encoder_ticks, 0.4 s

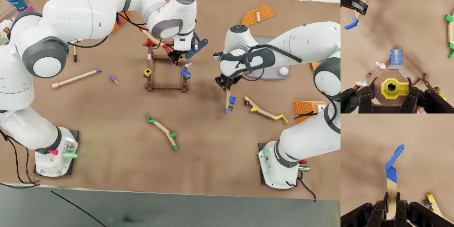R joints 13 7 22 -143 3 135 17, 314 -276 76, -24 -7 -97, 30 -95 0, 17. L joints -37 26 -23 -93 11 118 71, 372 -35 228, -2 -2 -100, -73 68 0, 57. Camera -262 -6 1205, 35 0 -94, 5 -100 2
2199,2131,2302,426,2081,3583,2238,17,1628,2342,1784,988,2169,3385,2855,57

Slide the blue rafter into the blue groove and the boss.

2169,1978,2301,387,2265,3490,1995,0,1636,2341,1784,979,2169,3393,2860,17
